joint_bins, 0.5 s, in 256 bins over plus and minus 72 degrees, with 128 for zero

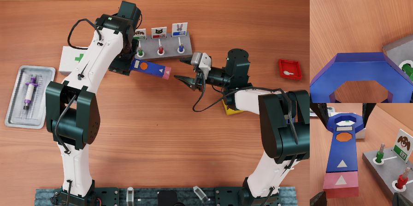R joints 8 112 47 40 -59 -28, 401 -50 111, 35 91 -21, 94 -34 10, 60. L joints -18 124 107 -66 -5 -91, 433 131 101, 15 4 -99, 95 -27 13, 72. Camera 22 29 897, 32 1 -95, -1 -100 -1

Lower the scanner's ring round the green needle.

129 132 129 137 128 129 161 128 128 128 128 128 128 160
